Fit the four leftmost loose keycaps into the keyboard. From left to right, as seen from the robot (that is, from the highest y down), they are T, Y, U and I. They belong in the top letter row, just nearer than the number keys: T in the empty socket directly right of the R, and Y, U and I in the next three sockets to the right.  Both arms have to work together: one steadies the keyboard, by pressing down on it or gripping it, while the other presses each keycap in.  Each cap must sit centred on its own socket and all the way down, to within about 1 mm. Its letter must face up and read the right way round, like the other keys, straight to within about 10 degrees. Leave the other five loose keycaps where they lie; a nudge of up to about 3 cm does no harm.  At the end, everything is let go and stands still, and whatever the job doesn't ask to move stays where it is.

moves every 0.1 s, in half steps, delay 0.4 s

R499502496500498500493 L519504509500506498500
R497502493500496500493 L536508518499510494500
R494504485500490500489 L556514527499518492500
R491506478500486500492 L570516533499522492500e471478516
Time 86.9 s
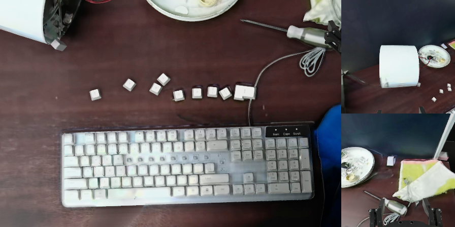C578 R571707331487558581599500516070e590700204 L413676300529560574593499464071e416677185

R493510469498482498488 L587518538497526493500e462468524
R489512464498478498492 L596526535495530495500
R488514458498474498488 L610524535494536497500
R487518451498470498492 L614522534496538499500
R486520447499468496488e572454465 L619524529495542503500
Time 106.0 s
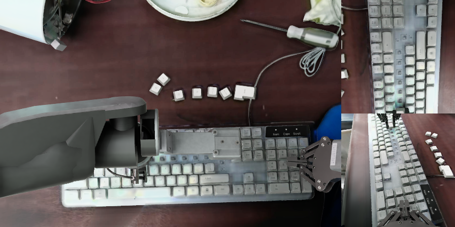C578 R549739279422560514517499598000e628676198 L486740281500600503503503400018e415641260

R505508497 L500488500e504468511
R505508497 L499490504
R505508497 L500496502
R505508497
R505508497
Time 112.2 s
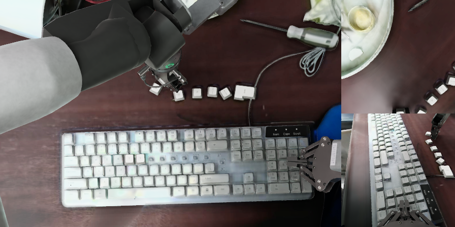C578 R549739279422560514517499598000e628676198 L496746318501600500570499429015e443635278

R505508497 L499456480502512500500
R505508497 L500444460502526500500e477438492
R505508497 L499450429502544500500e474432488
R505508497 L493462414504558501500
R505508497 L496480398502562500500
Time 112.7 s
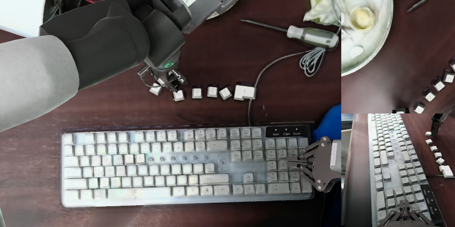C578 R549739279422560514517499598000e628676198 L496741316500600500568500427015e441631277

R505508497 L498490396502564500500
R505508497 L497502404500556502500
R505508497 L496508412500546502500
R505508497 L497512441500526500500
R505508497 L498514461500510500500
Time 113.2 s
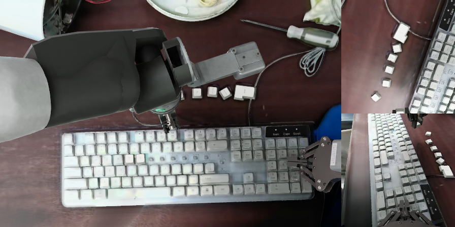C578 R549739279422560514517499598000e628676198 L496734295501600503524503403015e435620274

R505508497 L498510486
R505508497 L498504490e494512499
R505508497
R505508497
R505508497
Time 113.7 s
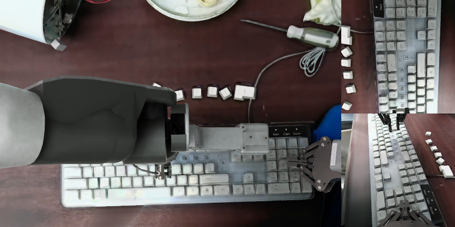C578 R549739279422560514517499598000e628676198 L496737282501600503502503400015e434618273

R505508497
R505508497
R505508497
R505508497 L502504500
R505508497 L504510501
R505508497 L504512503
R505508497 L502512502
R505508497 L500510502
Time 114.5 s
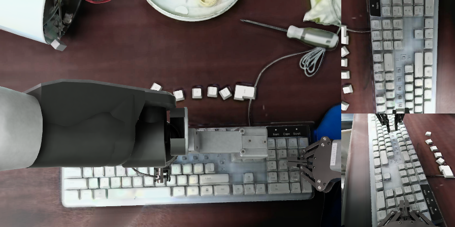C578 R549739279422560514517499598000e628676198 L495737281501600503502503400015e433620273

R505508497 L500510500
R505508497 L500506500500500500509
R505508497
R505508497 L502500500500500500514
R505508497 L502498500
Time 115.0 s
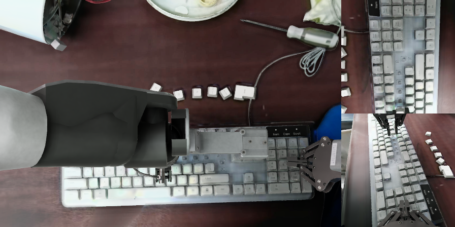C578 R549739279422560514517499598000e628676198 L496739281501600503502503400015e434621274

R505508497 L502492500
R505508497 L500488500500500500493e490500496
R505508497 L502490502500500500491e492502497
R505508497 L502496502500500500494
R505508497
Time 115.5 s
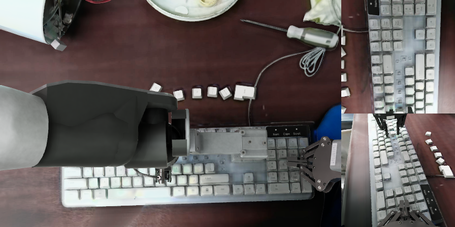C578 R549739279422560514517499598000e628676198 L496739281500600503503503400028e434621274

R505508497
R505508497
R505508497
R505508497
R505508497
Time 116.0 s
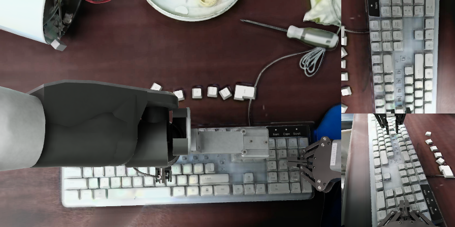C578 R549739279422560514517499598000e628676198 L496738281500600503502503400020e433621274

R505508497 L498504500500500500487
R505508497 L498506502500500500487
R505508497 L498510500500500500486
R505508497 L498514498500500500494
R505508497 L498514498
R505508497 L500514498
R505508497 L500512498
R505508497 L498510498
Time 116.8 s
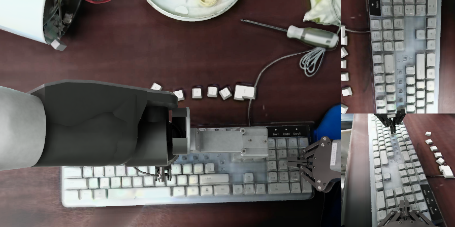C578 R549739279422560514517499598000e628676198 L496739282500600503502503400000e433622274

R505508497 L498506500
R505508497
R505508497
R505508497
R505508497
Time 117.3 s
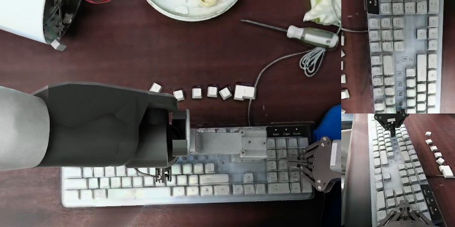C578 R549739279422560514517499598000e628676198 L496741282500600503502503400000e434623274

R505508497
R505508497
R505508497
R505508497 L498492502
R505508497 L499482506500502500500
R505508497 L495470530500514500514
R505508497 L494464554500524500506
R505508497 L489470581500532500507e512460498
R505508497 L487478593500540502500e512476500
R505508497 L487494595500540502512
R505508497 L489504595500540500509
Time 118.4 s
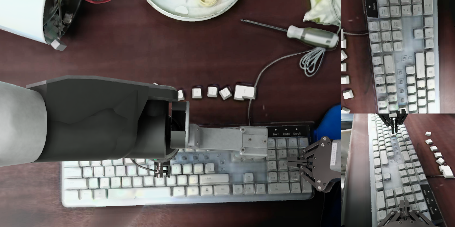C578 R549739279422560514517499598000e628676198 L496736286501600501492502400007e435619274

R505508497 L485522581500534502512e514534512
R505508497 L488534567502528502507e504556511
R505508497 L499538532498514500500
R505508497 L500532512
R505508497 L502518502e494528501
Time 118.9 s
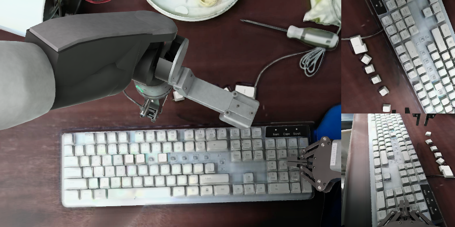C578 R549739279422560514517499598000e628676198 L493735309500600501455501410019e440615276

R505508497 L500508498e488520498
R505508497 L505502497
R505508497
R505508497
R505508497
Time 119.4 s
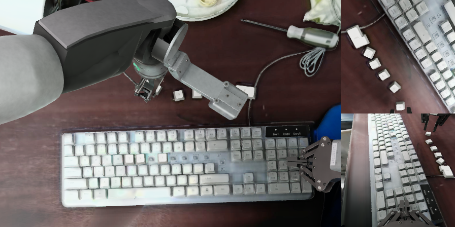C578 R549739279422560514517499598000e628676198 L492741314500600500450500413023e441623277

R505508497
R505508497
R505508497 L498508500
R505508497 L498514500
R505508497 L500518500
R505508497 L500518500e490530496
R505508497 L500514500e486530496
R505508497 L502510498
R505508497 L502504500500500498493
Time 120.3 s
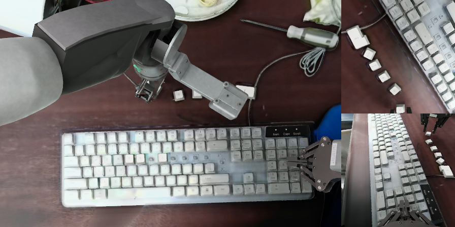C578 R549739279422560514517499598000e628676198 L493743314500600500450500413023e440625277

R505508497 L500502500500500500493
R505508497 L500500500500502500489
R505508497 L500500500500502500492
R505508497 L500500500500500500495
R505508497 L500500500500500500495
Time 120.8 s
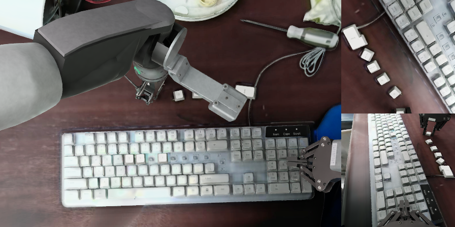C578 R549739279422560514517499598000e628676198 L493745314500600500450500413017e439629277

R505508497 L500500500500500500495
R505508497 L500500500500500500505
R505508497
R505508497 L500488500
R505508497 L500476498
R505508497 L499458484500490500500e468488487
R505508497 L497446467502482498500e455484479
R505508497 L501452439503468496500
R505508497 L500462423502460498500
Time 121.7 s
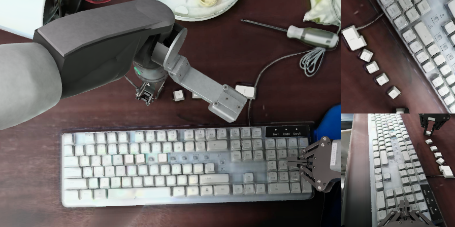C578 R549739280422560514517499598000e628676198 L493744313500600500450500414015e437628276

R505508497 L500480411502458498500
R505508497 L498492407502456498500
R505508497 L500504409498462498500
R505508497 L501510417499468496500
R505508497 L503516444498482498500
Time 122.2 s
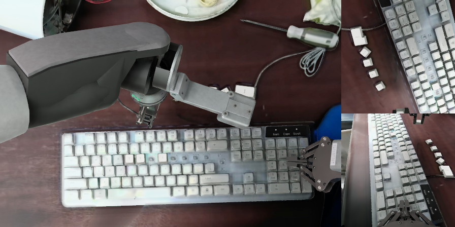C578 R549739280422560514517499598000e628676198 L491734299500600503479503402015e426629270

R505508497 L502518460498494498500
R505508497 L502510486
R505508497 L499504492
R505508497
R505508497
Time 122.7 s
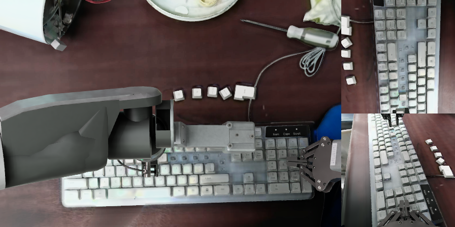C578 R549739280422560514517499598000e628676198 L491736283501600504502503400015e418640263

R505508497
R505508497
R505508497
R505508497
R505508497 L500506500
R505508497 L500512500
R505508497 L500514498
R505508497 L500514498e510486512
R505508497 L500512500e512478514
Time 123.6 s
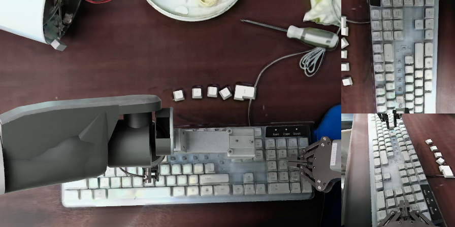C578 R549739280422560514517499598000e628676198 L491737282501600503503503400015e418640263

R505508497 L497506504
R505508497 L500504502500500500514
R505508497
R505508497 L500500500e510476512
R505508497 L500498498498500500492e514468514
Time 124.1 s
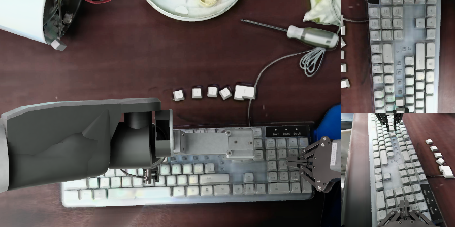C578 R549739280422560514517499598000e628676198 L491739281500600503503503400015e420638265

R505508497 L497492506502502502493
R505508497 L499488506
R505508497 L502492500
R505508497 L502496500e505484505
R505508497 Le505486505
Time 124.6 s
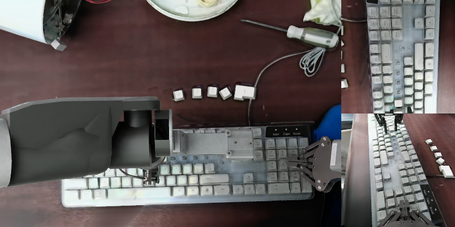C578 R549739280422560514517499598000e628676198 L491739281500600503503503400020e421635266

R505508497
R505508497
R505508497
R505508497
R505508497
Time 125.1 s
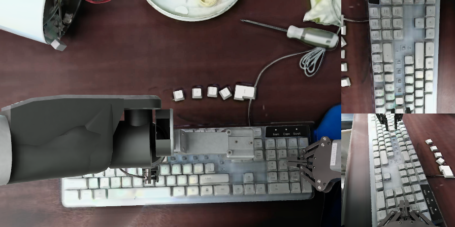C578 R549739280422560514517499598000e628676198 L491738281500600503503503400020e422632267

R505508497 L500502500500500500487
R505508497 L500506500500500500487
R505508497 L500510500500500500485
R505508497 L500512500498500500493e516480513
R505508497 L500514500e520474515
R505508497 L495510507
R505508497 L495510503
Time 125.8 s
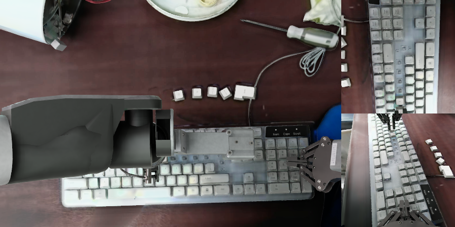C578 R549739280422560514517499598000e628676198 L491739281500600503502503400000e422632267

R505508497 L500508502
R505508497 L500506500e509490505
R505508497 Le509488505
R505508497
R505508497
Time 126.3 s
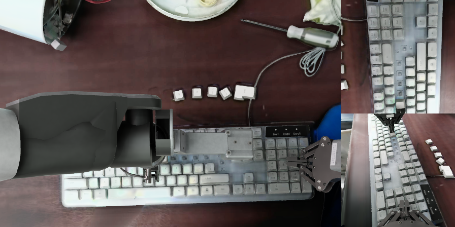C578 R549739280422560514517499598000e628676198 L491741282500600503502503400000e425629269

R505508497
R505508497
R505508497
R505508497
R505502497 L498494500
R505496497 L498488500
R509482497498500498514 L490472502500498500514
R510468500498500498509 L483462505498498500511
R512456500500500500518 L472460512498500500521e484450483
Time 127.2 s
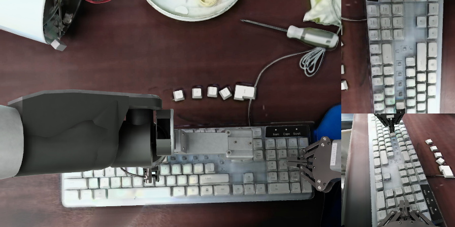C578 R549739279422560514517499598000e629675198 L491741282500600503502503400000e425627269

R516456499502498500512 L463462516498500500514e481448479
R521462497502498500523 L457468518500500502521
R520464499500500500516 L459474518500498500514
R514472498500500500524 L468484511500498500521
R510480498500498500516 L476488510500498500514
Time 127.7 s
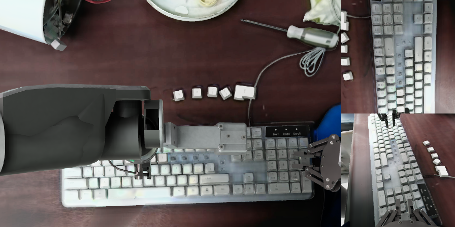C578 R552733279423562514518500598019e631672197 L486733282501600500502500400022e422620267

R505490497500498500509 L489494504500500500509e485506490
R500494500 L495498503e489510494
R496494497
R498496500
R498496500
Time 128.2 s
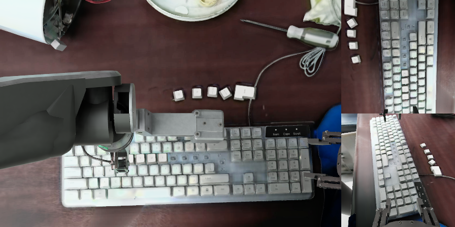C578 R556727279423562514518500598048e633668196 L479729286500600501502501400048e418614262

R498496500
hold
hold
hold
hold
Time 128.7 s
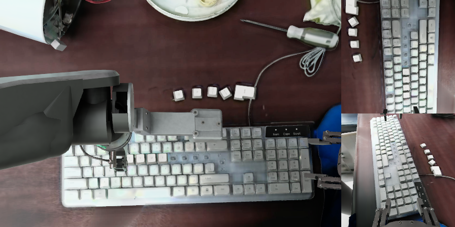C578 R556727279423562514518500598048e633668196 L479729285500600500502500400049e417615262

hold
hold
hold
hold
hold
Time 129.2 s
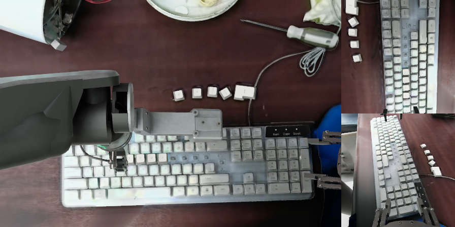C578 R556727279423562514518500598048e633668196 L479729285500600500502500400049e417615262

hold
hold
hold
hold
hold
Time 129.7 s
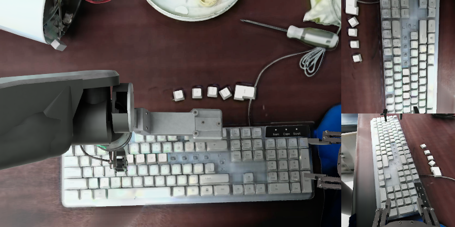C578 R555727279423562514518500598048e633668196 L479729285500600500502500400049e417615262

done
